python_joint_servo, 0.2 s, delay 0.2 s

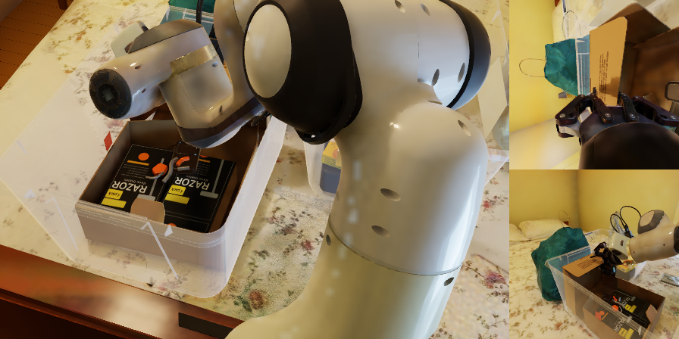R joints -2 25 49 -120 -113 132 35, 566 428 253, 87 9 -49, -49 -4 -87, 44. Camera -208 9 936, 62 23 -75, 36 -93 0
arm.servo_j([-0.032, 0.445, 0.864, -2.087, -1.977, 2.303, 0.611])
arm.gripper.move(0.044)

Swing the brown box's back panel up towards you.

arm.servo_j([-0.070, 0.336, 0.891, -2.097, -1.853, 2.379, 0.511])
arm.gripper.move(0.036)
